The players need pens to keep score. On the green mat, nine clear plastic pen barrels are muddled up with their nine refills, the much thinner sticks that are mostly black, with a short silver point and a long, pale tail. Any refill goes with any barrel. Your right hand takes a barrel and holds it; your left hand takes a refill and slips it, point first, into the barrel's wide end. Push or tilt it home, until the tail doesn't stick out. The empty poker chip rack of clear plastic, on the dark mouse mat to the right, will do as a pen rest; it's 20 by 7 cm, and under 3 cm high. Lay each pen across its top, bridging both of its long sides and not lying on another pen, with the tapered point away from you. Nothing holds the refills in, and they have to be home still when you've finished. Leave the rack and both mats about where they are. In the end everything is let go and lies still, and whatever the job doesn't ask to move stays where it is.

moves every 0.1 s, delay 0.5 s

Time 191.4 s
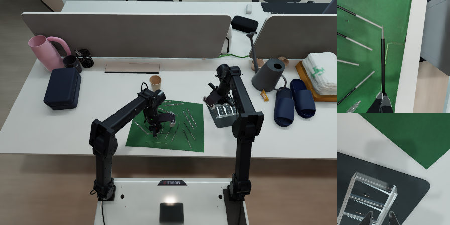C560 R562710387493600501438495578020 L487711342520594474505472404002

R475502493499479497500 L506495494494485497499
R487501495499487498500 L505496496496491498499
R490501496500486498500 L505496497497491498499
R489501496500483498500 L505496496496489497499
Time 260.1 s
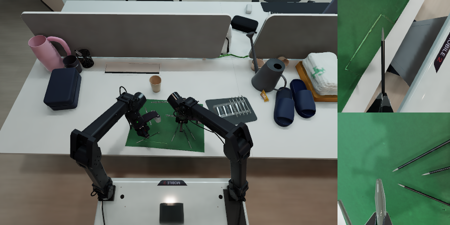C560 R517715367501594535489535407009 L474705335534590471545458421002

R502493499509487502493 L512501504
R503493498510486502493 L512501504
R501492499510486503493 L511501504
R500493499510486504493 L509501504
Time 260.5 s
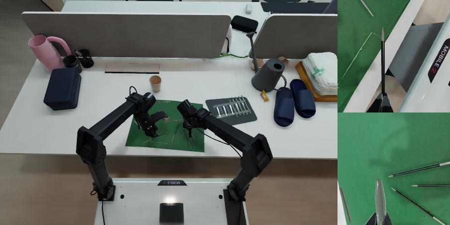C560 R523712362493589545504545411009 L484706335533590471544458421002

R501493500510487504493 L509501504
R500493500510487504493 L509501504
R500493500510486504493 L509501505
R500492499509487505493 L508501505
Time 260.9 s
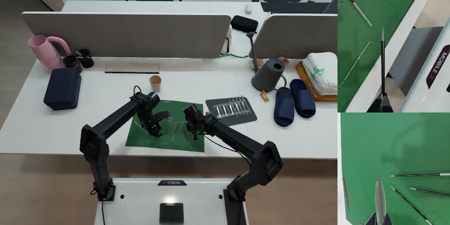C560 R525711360485584552515554417008 L487706336533590471545458421002

R500492499509487505493 L508501505
R498493501507492503493 L505500503
R496494503504496502493 L503500502
R496494503503498501493 L501500502
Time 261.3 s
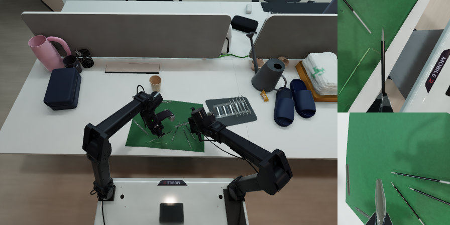C560 R527711358473578556525562426008 L490706337533590471545458421002

R497495503
R497495503
R497495503
R498496502
